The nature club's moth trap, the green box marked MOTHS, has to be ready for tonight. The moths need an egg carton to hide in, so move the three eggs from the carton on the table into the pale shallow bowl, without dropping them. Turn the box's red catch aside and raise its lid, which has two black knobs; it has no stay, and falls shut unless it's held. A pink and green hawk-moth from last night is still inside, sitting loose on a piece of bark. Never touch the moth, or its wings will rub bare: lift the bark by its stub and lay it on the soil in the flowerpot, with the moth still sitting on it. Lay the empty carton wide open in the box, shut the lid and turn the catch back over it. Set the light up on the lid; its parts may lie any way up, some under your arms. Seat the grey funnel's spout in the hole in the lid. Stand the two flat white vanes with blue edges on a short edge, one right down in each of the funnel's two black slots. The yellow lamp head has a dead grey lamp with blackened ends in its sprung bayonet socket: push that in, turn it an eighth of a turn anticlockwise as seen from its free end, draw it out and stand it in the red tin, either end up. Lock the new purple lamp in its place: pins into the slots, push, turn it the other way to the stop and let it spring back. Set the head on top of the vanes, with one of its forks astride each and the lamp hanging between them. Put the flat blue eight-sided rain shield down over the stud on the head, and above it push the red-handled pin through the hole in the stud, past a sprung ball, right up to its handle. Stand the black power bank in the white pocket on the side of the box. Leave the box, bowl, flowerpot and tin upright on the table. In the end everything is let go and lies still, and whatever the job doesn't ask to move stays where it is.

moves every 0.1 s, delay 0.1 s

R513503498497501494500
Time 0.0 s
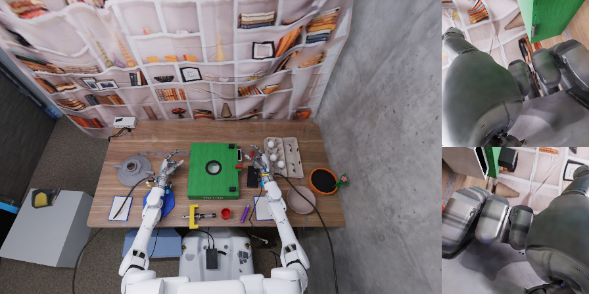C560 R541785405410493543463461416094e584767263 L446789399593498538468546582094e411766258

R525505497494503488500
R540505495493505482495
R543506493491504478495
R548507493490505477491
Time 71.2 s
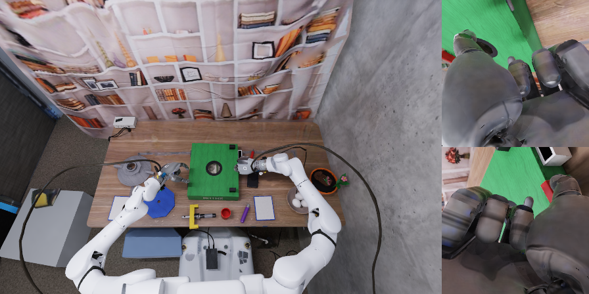C560 R532791389491573568600508504035e602725292 L451785370539592494480515597065e376733255

L444503517499496505505
L444504517499496505507e497496496
L444504517499496505506e499500497
L444504517500495505508
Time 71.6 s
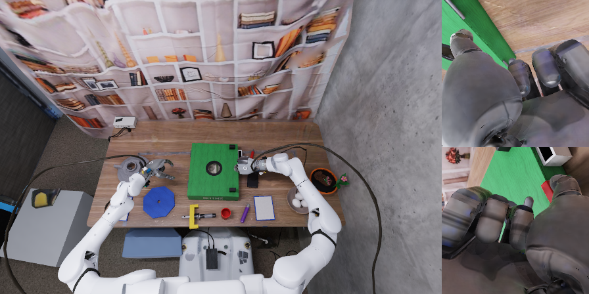C560 R532791389491573568600508504035e602725292 L426787376531595494473515595075e374729254

L443504517501495505506
L443505517500495505507
L443506517500495506506e503505506
L444507517500496506506e505508508
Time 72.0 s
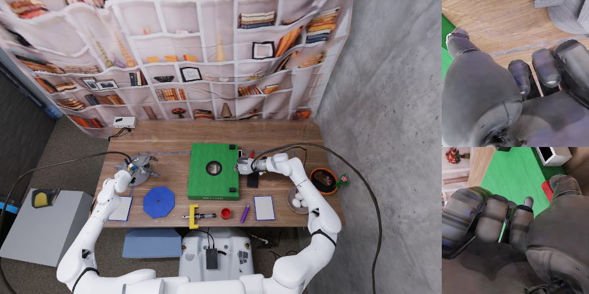C560 R532791389491573568600508504035e602725292 L406790381524597495467513593083e374728256

L446507517501496505500
L444506518501495506500
L446510516501495507500
L447513516501495508500
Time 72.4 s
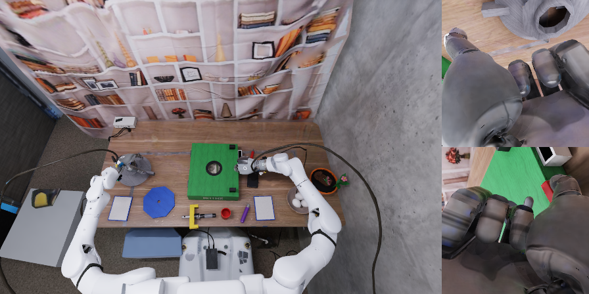C560 R532791389491573568600508504035e602725292 L383793387516599497461509591086e376730260

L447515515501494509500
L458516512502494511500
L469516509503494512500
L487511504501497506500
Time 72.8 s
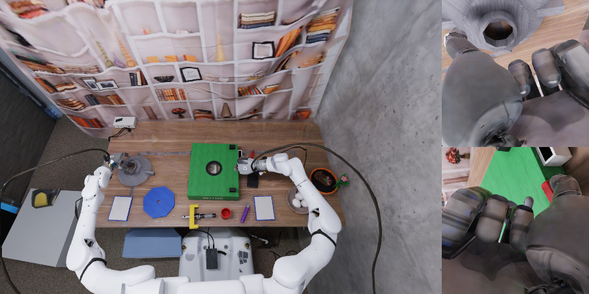C560 R532791389491573568600508504035e602725292 L365800391500600500452499588086e378731264

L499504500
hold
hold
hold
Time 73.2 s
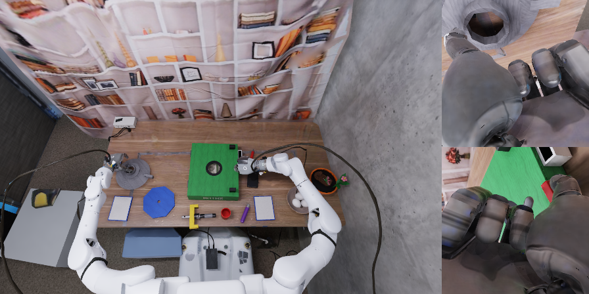C560 R532791389491573568600508504035e602725292 L365801391499600500452500588086e378732264

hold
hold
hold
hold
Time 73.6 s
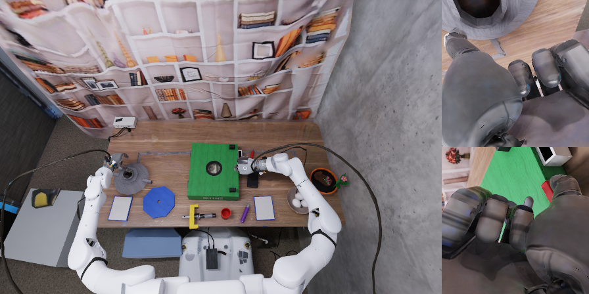C560 R532791389491573568600508504035e602725292 L365801391499600500452500588086e378732264

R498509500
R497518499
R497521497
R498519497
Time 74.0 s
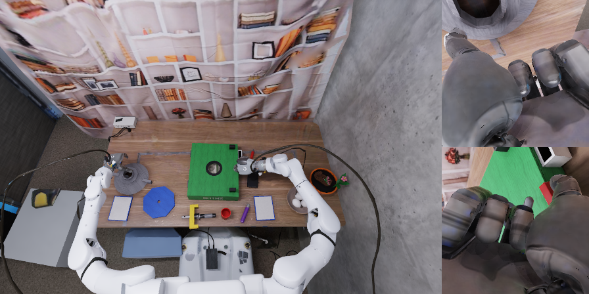C560 R532795389491572568600508504035e601726292 L365801391499600500452500588086e378732264

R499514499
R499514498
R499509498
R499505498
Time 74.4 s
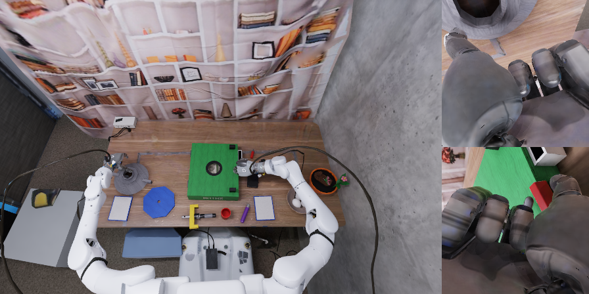C560 R532799388491573568600508504035e601728292 L365801391499600500452500588086e378732264

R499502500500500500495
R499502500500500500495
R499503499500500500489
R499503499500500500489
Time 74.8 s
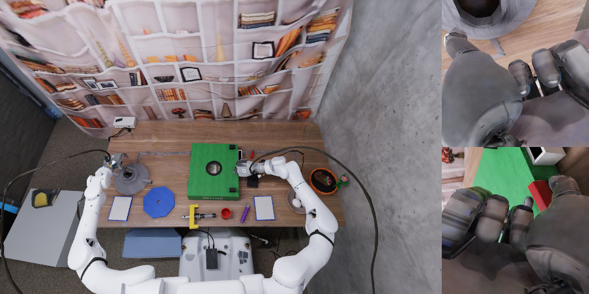C560 R531799389491572568600508504027e601728292 L365801391499600500452500588086e378732264

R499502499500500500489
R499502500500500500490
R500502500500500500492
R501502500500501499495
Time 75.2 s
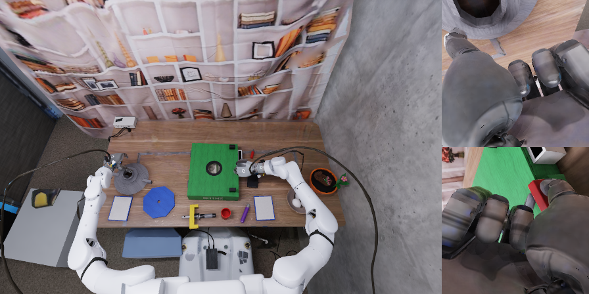C560 R531800388491572568600509504013e601728292 L365801391499600500452500588086e378732264

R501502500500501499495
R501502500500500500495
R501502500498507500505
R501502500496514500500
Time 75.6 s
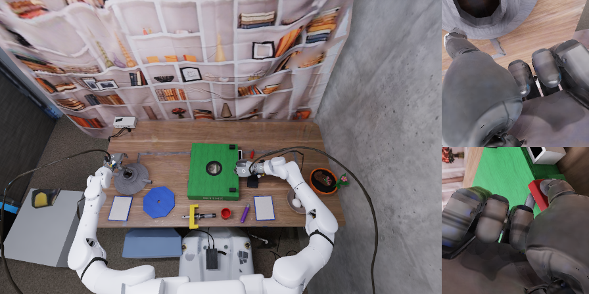C560 R531800388494573568600509500013e601729291 L365801391499600500452500588086e378732264

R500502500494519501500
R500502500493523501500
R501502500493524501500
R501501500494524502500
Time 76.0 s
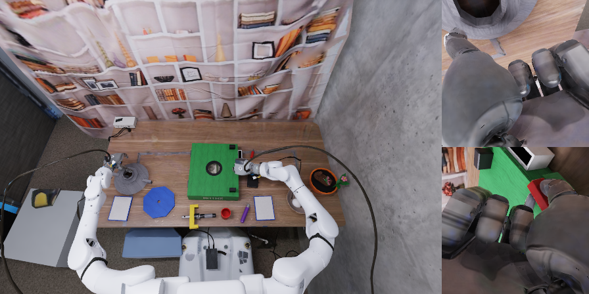C560 R531800388513580559594508468013e602733288 L365801391499600500452500588086e378732264

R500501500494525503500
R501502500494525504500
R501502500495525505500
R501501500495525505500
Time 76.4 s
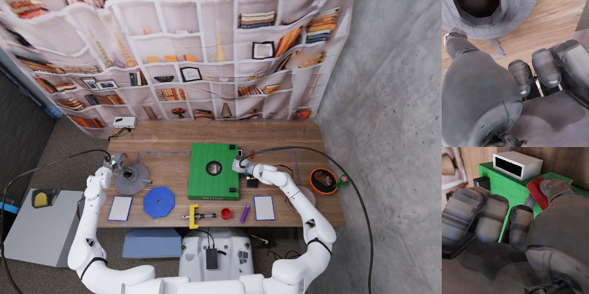C560 R531800388527586544576508436013e600740284 L365801391499600500452500588086e378732264

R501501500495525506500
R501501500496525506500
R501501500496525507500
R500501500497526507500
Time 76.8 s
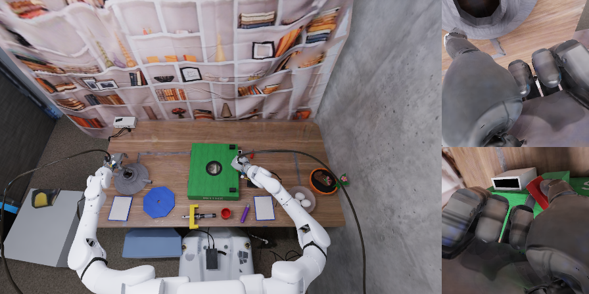C560 R531800388533591526548508413013e596747281 L365801391499600500452500588086e378732264

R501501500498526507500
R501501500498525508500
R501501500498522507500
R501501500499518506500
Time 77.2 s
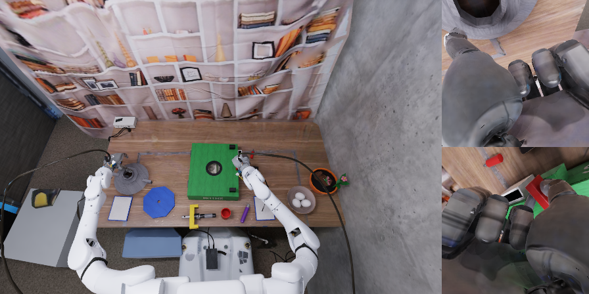C560 R531800388530595512515508401013e589754280 L365801391499600500452500588086e378732264

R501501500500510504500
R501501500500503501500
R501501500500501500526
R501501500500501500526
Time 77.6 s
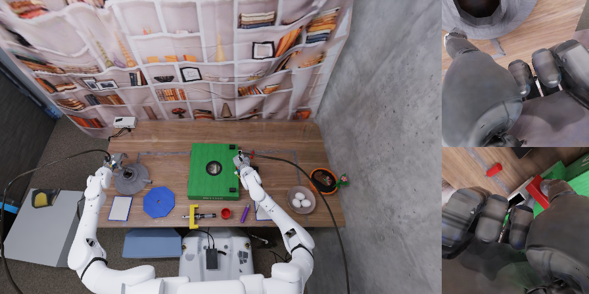C560 R531800388528595510506508401021e586757279 L365801391499600500452500588086e378732264

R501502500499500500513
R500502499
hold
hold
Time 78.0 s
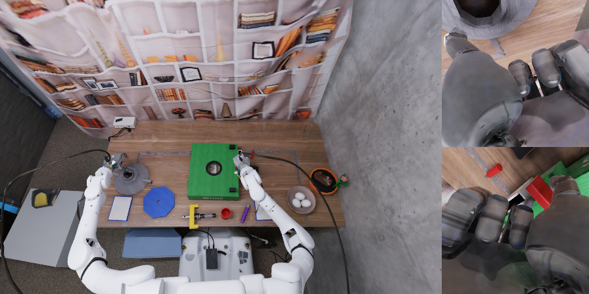C560 R531800388528595509506508400033e586757279 L365801391499600500452500588086e377730263

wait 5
L497497485501505499500
L494494470501511497500
L489501466499513499500
L489509469498514501500
L494509482498508501500
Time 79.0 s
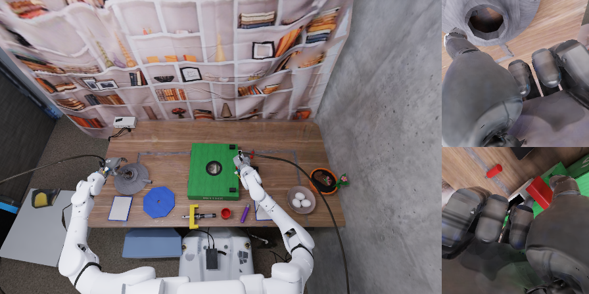C560 R531800388528595509506508400033e586757279 L364800380501600501469500595086e375727259

L495506493
L499502499
L499502499
L499502499
L499502499
L500502499
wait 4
L499509500
L499516500
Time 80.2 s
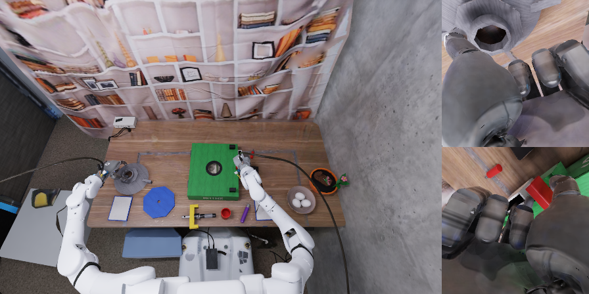C560 R531800388528595509506508400034e586757279 L362802378500600499470501596086e375727260

L501516500
L501512500
L501509501
L501510500
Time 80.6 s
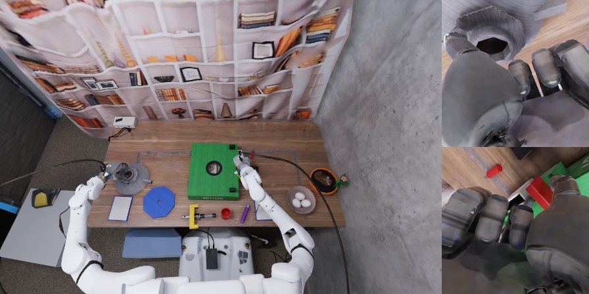C560 R531800388528595509506508400034e586757279 L362808378500600499470501595086e376729261

L501506501
L500502501
L500499501501500500460
L501499500501500500460
